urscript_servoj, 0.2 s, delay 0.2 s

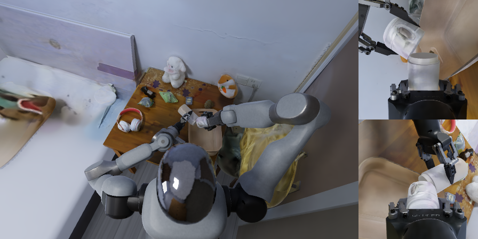R joints -110 -67 48 115 58 -2 -5, 481 -108 211, 37 36 -85, 83 28 48, 65. L joints 43 -52 27 -114 63 25 34, 537 -32 193, 79 -49 -36, -20 36 -91, 66. Camera -113 9 1271, 50 2 -87, 2 -100 -1
servoj([-1.9259, -1.1741, 0.8329, 2.0123, 1.0052, -0.0376, -0.0930]) # right
rq_move(92) # right
servoj([0.7419, -0.9102, 0.4673, -1.9972, 1.1062, 0.4371, 0.5882]) # left
rq_move(90) # left

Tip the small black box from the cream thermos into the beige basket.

servoj([-1.9751, -1.1685, 0.7663, 1.9563, 0.8555, 0.0701, -0.1217]) # right
rq_move(194) # right
servoj([0.7166, -0.9552, 0.6024, -1.9561, 1.4283, 0.4329, 0.6471]) # left
rq_move(192) # left
